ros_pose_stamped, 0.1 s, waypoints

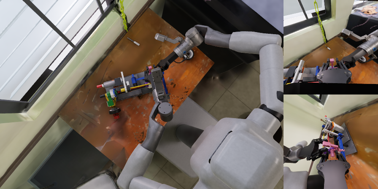R 424 -119 133, 18 95 -25, 40 -30 -86, 30. L 451 -116 175, 69 -53 -49, -60 -80 0, 27. Camera 368 78 1330, 3 -6 -100, -78 -62 1
right_pose: {position: {x: 0.4239, y: -0.1189, z: 0.1328}, orientation: {x: -0.782, y: -0.112, z: -0.198, w: 0.581}}
right_gripper: {position: 0.0296}
left_pose: {position: {x: 0.4512, y: -0.1155, z: 0.1751}, orientation: {x: 0.819, y: -0.275, z: 0.477, w: 0.161}}
left_gripper: {position: 0.0275}

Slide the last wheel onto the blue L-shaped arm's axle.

right_pose: {position: {x: 0.4235, y: -0.1188, z: 0.1327}, orientation: {x: -0.780, y: -0.119, z: -0.197, w: 0.582}}
right_gripper: {position: 0.0301}
left_pose: {position: {x: 0.4524, y: -0.1139, z: 0.1739}, orientation: {x: 0.821, y: -0.274, z: 0.476, w: 0.155}}
left_gripper: {position: 0.0286}
